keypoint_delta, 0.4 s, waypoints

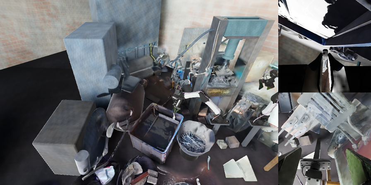R 1466 1078 1445, 4 88 48, 100 -1 -6, 87. L 433 1373 1334, -42 83 -36, 91 36 -21, 10. Camera 1836, 0 62 79, 100 0 0

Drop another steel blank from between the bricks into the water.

R500500500495500500504500499 L439493462496506524514513516
